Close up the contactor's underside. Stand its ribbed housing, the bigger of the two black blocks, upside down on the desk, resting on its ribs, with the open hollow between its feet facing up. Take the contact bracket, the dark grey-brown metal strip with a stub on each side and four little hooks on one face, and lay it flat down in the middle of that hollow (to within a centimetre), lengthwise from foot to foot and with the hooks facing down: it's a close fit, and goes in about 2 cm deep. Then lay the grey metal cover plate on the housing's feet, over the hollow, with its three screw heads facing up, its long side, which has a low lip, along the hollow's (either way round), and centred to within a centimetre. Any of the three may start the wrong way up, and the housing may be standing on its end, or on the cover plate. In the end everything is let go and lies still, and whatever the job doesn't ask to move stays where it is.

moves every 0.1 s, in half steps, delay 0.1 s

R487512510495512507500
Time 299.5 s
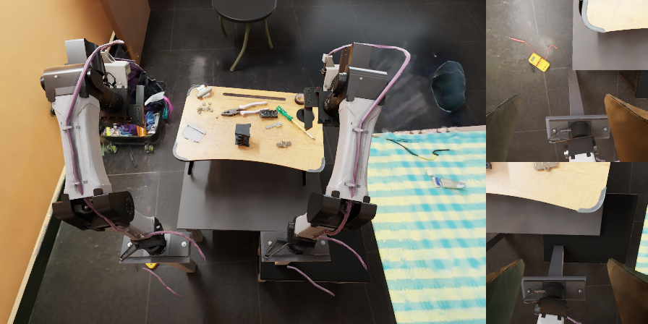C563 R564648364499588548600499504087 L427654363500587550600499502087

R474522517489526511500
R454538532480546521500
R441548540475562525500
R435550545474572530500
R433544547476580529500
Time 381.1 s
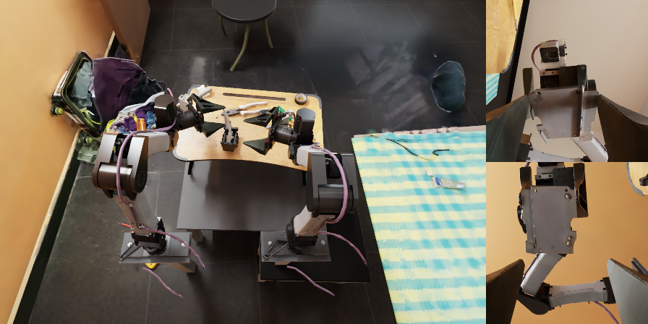C563 R508682377412516544501595467086 L493675395584517552499405532071

R491490511 L512542480484506498490
R491490511 L510544481484506500490
R491490511 L510544481484506500490
R491490509 L510544481484506500490
R491490509 L510544481486506500490
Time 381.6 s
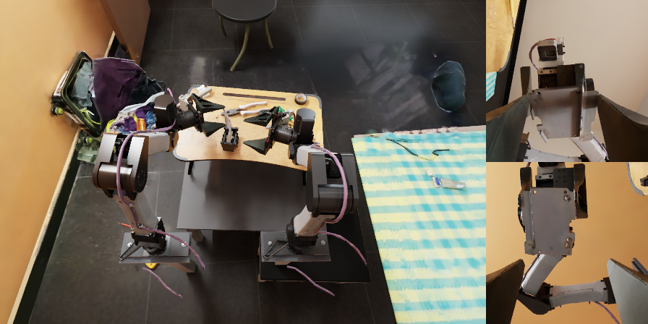C563 R508682377412516544501594467086 L494675395584516551498406533071

R493494507 L510544481486506500490
R493494507 L510544481486506500490
R493494507 L510544483486506500490
R493494507 L510544483486504500490
R495494507 L510544483486504500490
R495494507 L510546483484504500490
R495494505 L510544483486504500490
R495494505 L510544483486504500490
R495496505 L510544483486504500490
R495496505 L510544483486504500490
R495494505 L510544483486504500490
R495494505 L510544483486504500490
R495496505 L510544483486504502490
R495496505 L508536487488504502490
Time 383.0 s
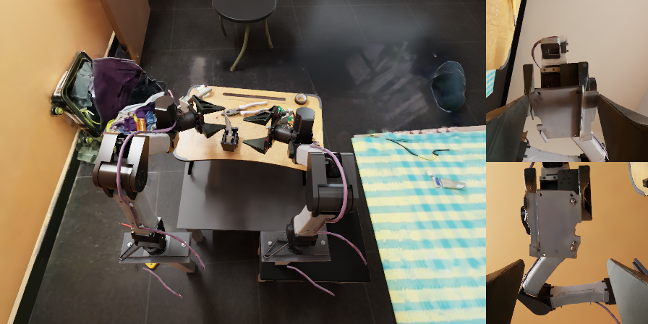C563 R507681378412516544500594467086 L494677393585517550498406535071

R495496505 L505520493494504501490
R495496505 L503514494
R495494505 L503514494
R495494505 L503512494
R497496504 L503514494
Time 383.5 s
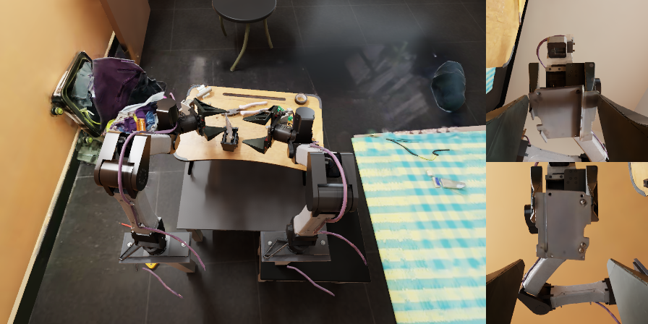C563 R507681378412516544500594467086 L494679393585518549498407537071

R499498504 L503512496
R498498502 L503512496
R498498502 L503512496
R498496502 L503512496
R493498505 L503512496
R487498508 L503510496
R485500508 L501506496
R485498510 L499504496
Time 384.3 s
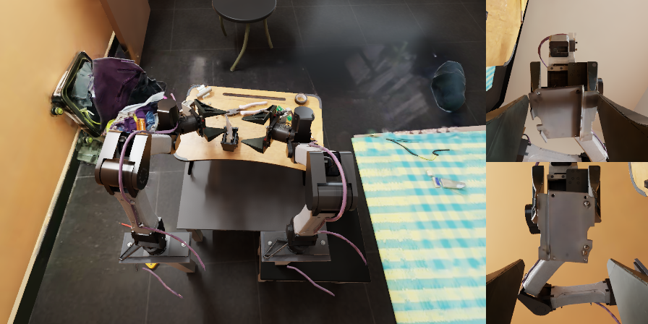C563 R506682378412516544501594466086 L495680392585519548499408539071

R485498512 L500502498
R485496512
R491496509
R495496507
R497496504
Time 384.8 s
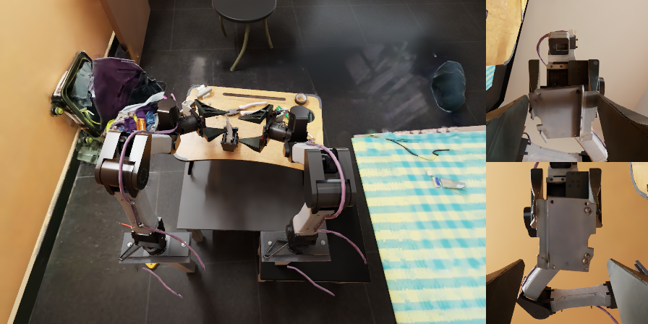C563 R503682379412516544501594466086 L495680392586519548499408539071

R497494504
R498496502
R498496502
R498496502
R498496502
R498496502
R498496502
R498496502
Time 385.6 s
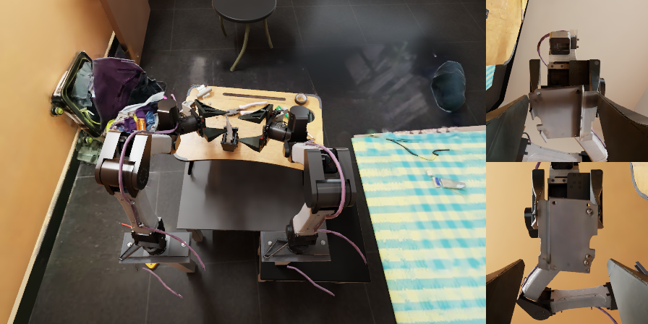C563 R503682380412516544501594467086 L495680392586519548499408539071

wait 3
R483502508498502500500
R472504516496502499500
R474506515494502499500
R478506515
R482508514
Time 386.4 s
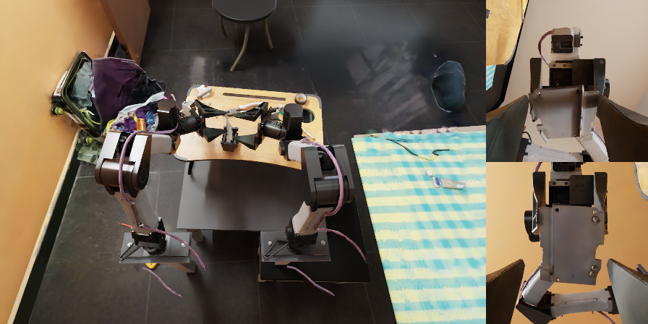C563 R499682381412516544501594467086 L495681392586519548499408539071

R479508513
R487506510
R489504509
R489504509
R487504510
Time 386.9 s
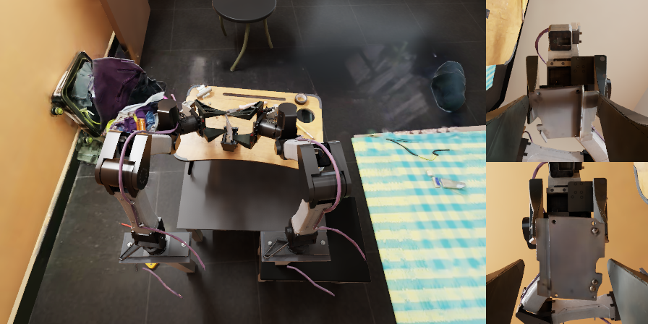C563 R495683383412517544501594465086 L495681392586519548499408539071

R487504510
R489504507
R493504507
R497502504
hold
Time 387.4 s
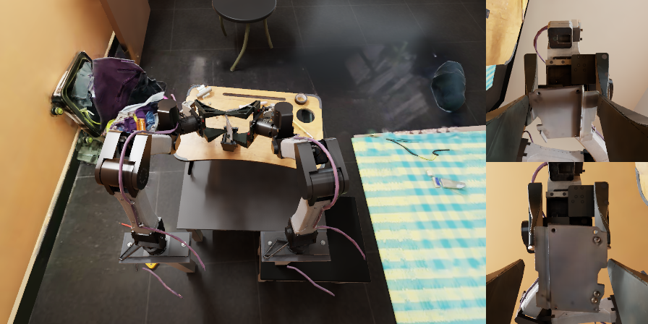C563 R493683384412517544501594465086 L495681392586519548499408539071

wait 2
R500504502
R500508502
R500508500
R502506500
R502504498498500500460
R502504498498500500460
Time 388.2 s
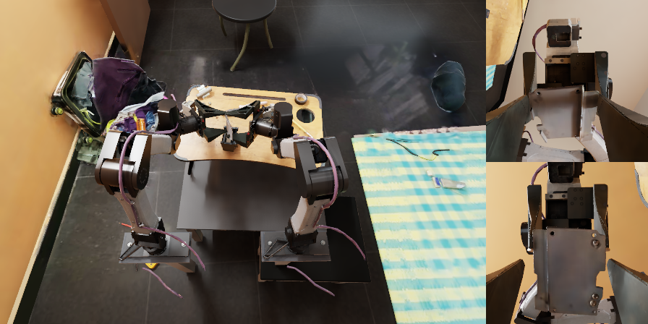C563 R493684385412518544501594465078 L495680392586519548499408539071

R502500500500500500460
R502498500500500500460
R502498500500500500460
hold
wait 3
L500502498500500500517
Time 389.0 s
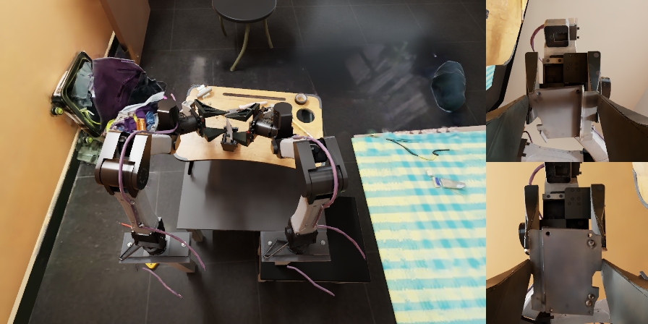C563 R492684385412518544501594465071 L495680392586519548499408539071

L500502500500500500517
L500502498500500500515
hold
hold
hold
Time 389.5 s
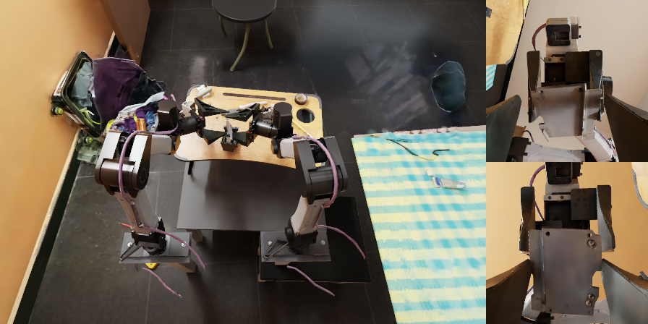C563 R493685385412518544501593464071 L495681392586520548499408539087

L501498504
L470492490
L442488475
R500502500504500485490 L398480461
R501506504511502472490 L363470457508498499500
R499504504526500450490 L362466463514502498500
R499498510540496434490 L377468466518508500500
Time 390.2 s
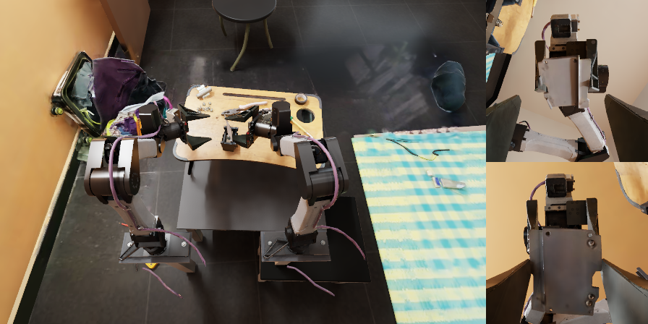C563 R493689384415530542509589455071 L478683387584523549497412547087

R496498513551492425490 L408470472522510501500
R498504516556490420490 L428456487535510504500
R502514518552492417490 L458454501539508505500
R507520519546494415490 L477460507535506506500
R511518523543494414490 L489466507525504505500
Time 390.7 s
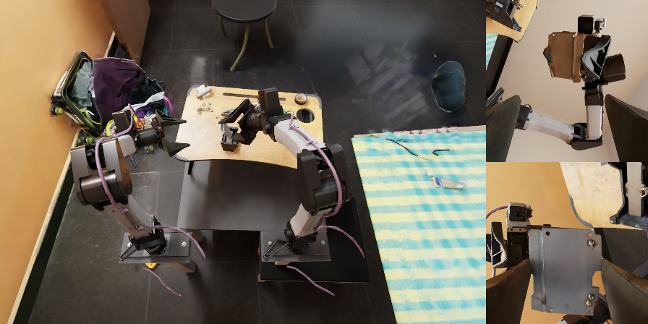C563 R493690384434560545552580470071 L462683381586522547496412547087

R515518524541496414490 L487468512519502504500
R517522526539498412490 L487468512514500502500
R519530526533500411490 L488470514512500502500
R522540529529502410490 L488470514510500501500
R526546531529502410490 L488470514512498502500
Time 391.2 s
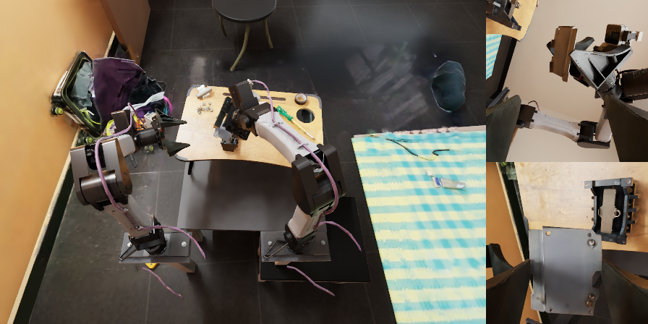C563 R493688386467576556587547487071 L463682380586521546498410544087

R528546533525504414490 L488472514512498502500
R530544532524504420490 L488472514510498501500
R529544539519504441490 L488472514510498501500
R529548539513504460490 L488472514510498501500
R524534529507502475490 L488472514510498501500
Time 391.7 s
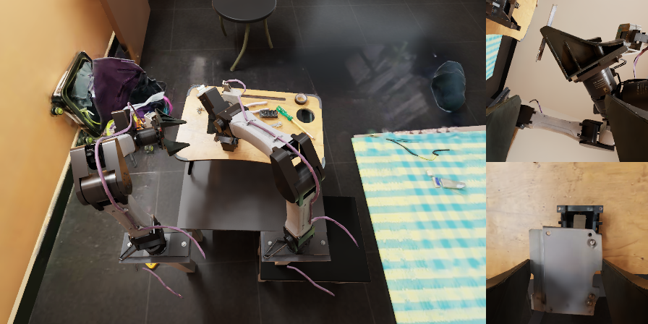C563 R494694391501575566599507491071 L463682380586520546498410543087

R516522516504500483490 L488472514510498501500
R511512509503500490490 L489474511508498501500
R509510507503500492490 L491476509506498501500
R509512507501500492490 L491476511506498501500
R509512505501500492490 L491476511508498501500
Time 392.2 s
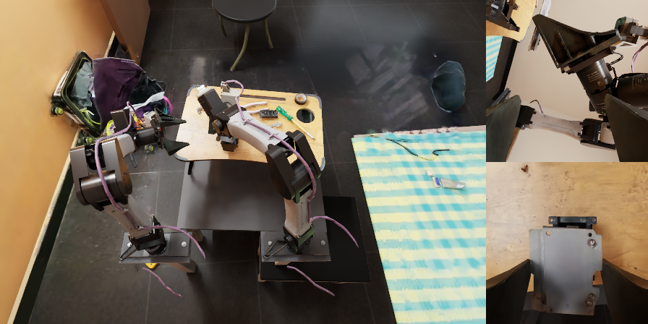C563 R495696393505573568600502491071 L462681381586520546498409542087

R506512503501500492490 L491476511508498501500
R506512503501498492490 L491476509506498501500
R506512503501500492490 L491478509
R506512503499500492490 L491478509
R506512503499500492490 L491476509506498501500
R507512505499500494490 L491478509
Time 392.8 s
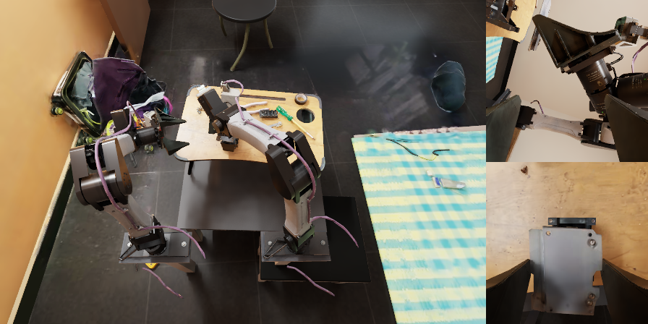C563 R495696393505573568600502491071 L462681381586520547498409541087

R508516503499500492490 L491476509506498501500
R506516501499500492490 L491476509
R506516501499500492490 L491476509506498501500
R508516501499500492490 L491478509
R508516501499500492490 L491478509
R508516501499500492490 L493480507
R508516501499500492490 L495482505
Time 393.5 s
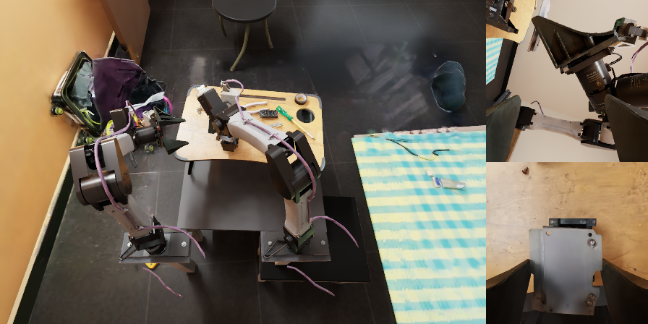C563 R495696393505573568600502491071 L462681381586520547498409541087

R508516501499500492490 L495482505
R506516501499500494490 L495482505
R506512501 L495482505
R504508499 L495482505
R504508498 L495482505
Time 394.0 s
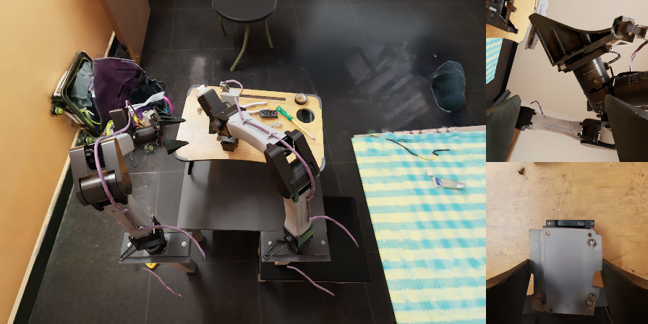C563 R496697394507573568600500491071 L462681381586520547498409541087

R502508498 L497482504
R504516503 L497482504
R507524507 L497484504
R507526505 L496486502
R512530502 L496488502
R514532502498502496490 L496488502
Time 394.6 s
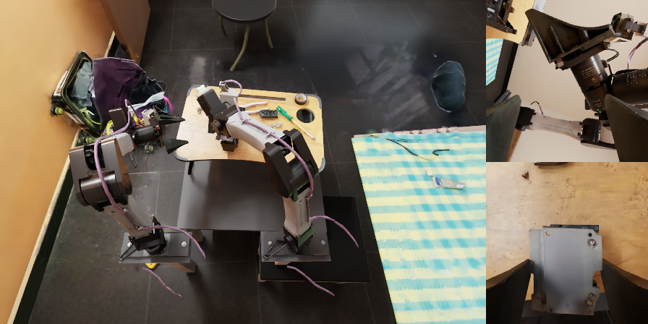C563 R495697395506572569600501491071 L461680382586519547499408540087

R516534502 L498488502
R518534496496502497490 L498488502
R518536496493502495490 L498488502
R518534498496502497490 L498488502
R516536498496502497490 L498488502
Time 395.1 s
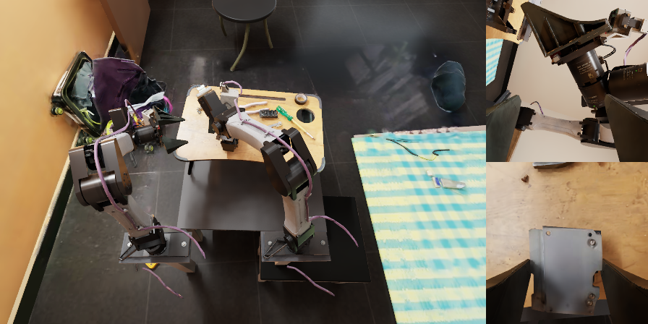C563 R495699397506571570600501491071 L461680382586519547499408540087

R518532496496502497490 L498490502
R517530492493500495490 L498492502
R517526492493500495490 L498496502
R515524492494500497490
R515524492494502497490
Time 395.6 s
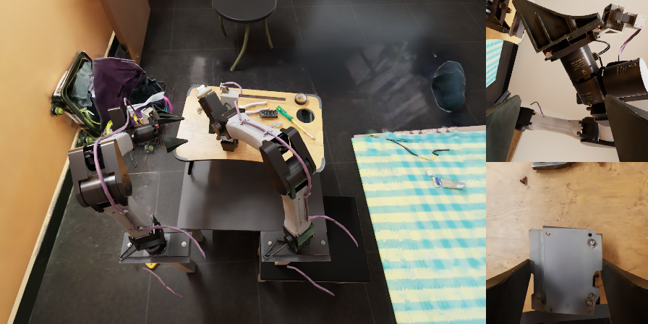C563 R495701397506571571600501491071 L461678382586519548499408539087

R515522492494502497490
R513522492494502497490
R513522492496502497490
R513520492496502497490
R513520492496502497490
R513520492
R515520492496502497490
R513520492496502497490
R513520492496502497490
R513520492496502497490
R513520492496502497490
R513520492496502497490
R513518492
R509512495
R506506499
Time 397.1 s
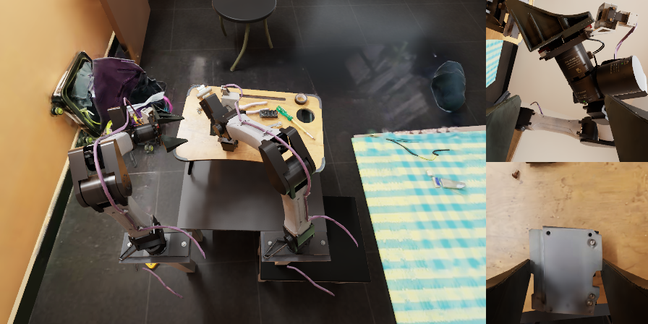C563 R496703396507572569600499490071 L461678382586519548499408539087

hold
hold
hold
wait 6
R500504500
R500510500
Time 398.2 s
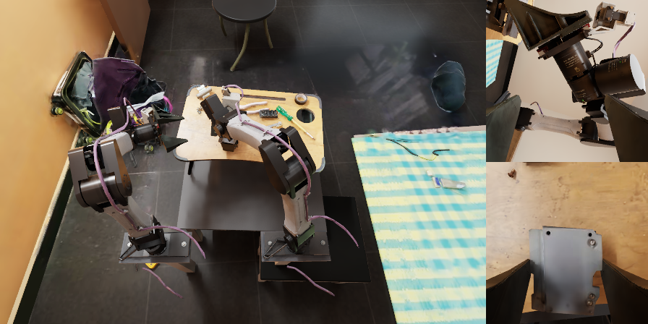C563 R497704396508572569599499490071 L461678382586519548499408539087

R500508498498500500517
R500506498498500500517
R500504498498500500515
hold
hold
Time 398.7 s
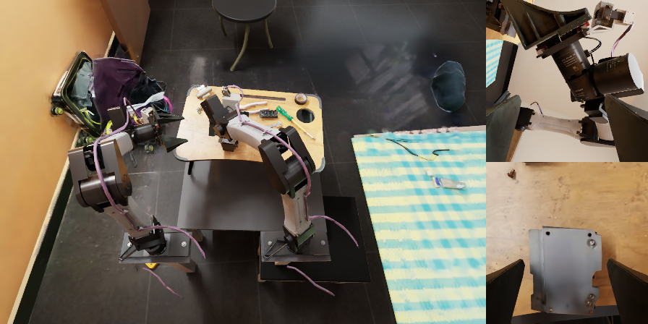C563 R497705397508572569599499490086 L461678382586519548499408539087

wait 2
R495486505502498504500
R489468511507498507500
R488454514509498507500
R486440514509498509500
R487424508509498507500
R486410502507498507500
R490396487507498505500
R489382475507498505500
R486394486509500509500
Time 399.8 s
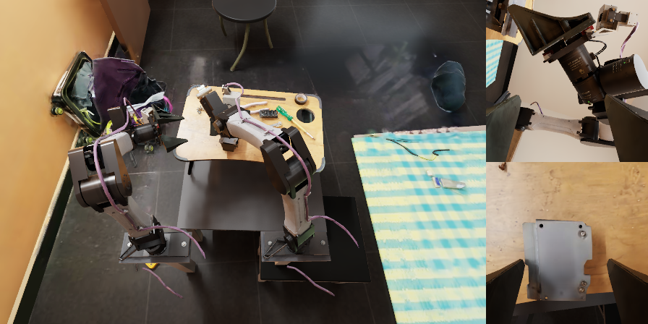C563 R499701394511576565599494490086 L461678382586519548499408539087

R476414501516500512500
R476438505514500512500
R478448503511498511500
R480448503511498511500
R480448503511498509500
R480448503511498509500
R478448503511498511500
R478448503511498511500
R480448503511498509500
R480448503511498509500
R480448503511498511500
R478448503511498511500
R480448503511498509500
R480448503511498509500
R478448503511498511500
R478448503511498511500
R480448503511498509500
R480448503511498509500
R480448503511498509500
R480448503511498511500
R478448503511498511500
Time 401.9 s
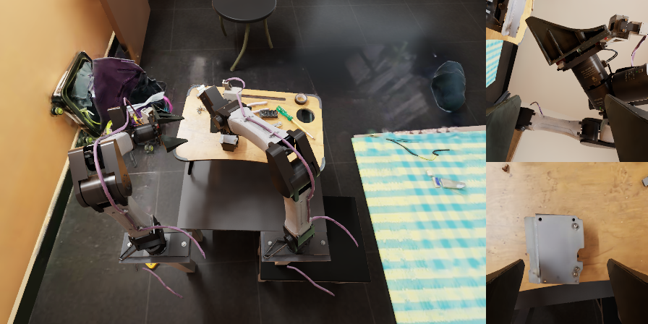C563 R500695393511575565599495489086 L461678382586519548499408539087

R482452502511498509500
R484458502509498509500
R484460502509498507500
R484460502509498507500
R484460502509498507500
R486460502509500507500
R486460502509500507500
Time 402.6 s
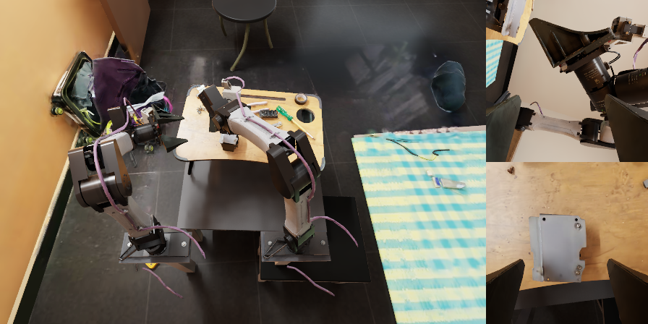C563 R499693393510574566599496490086 L461678382586519548499408539087

R488466502507500507500
R492474501505500505500
R494478501505500505500
R492478501505500505500
R492478501505500505500
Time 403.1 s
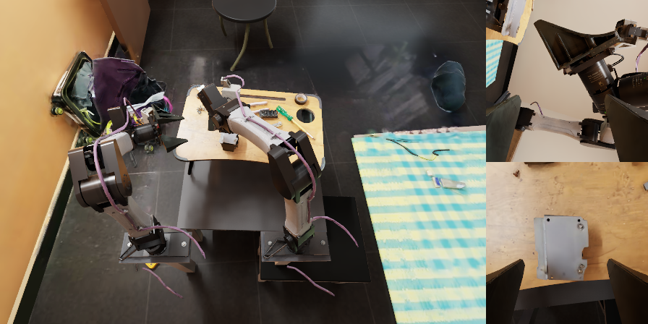C563 R498691393509574567599497490086 L461678382586519548499408539087

R492478501505500505500
R492478501505500505500
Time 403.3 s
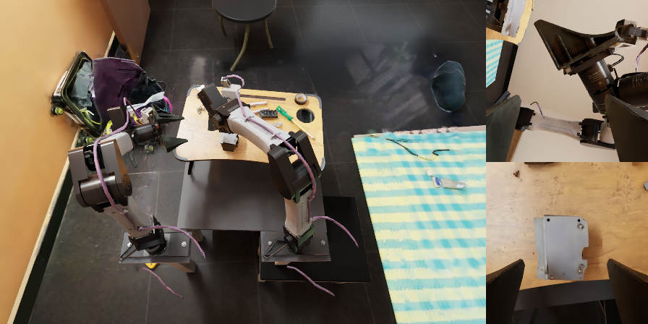C563 R498691393509574567599497490086 L461678382586519548499408539087

done
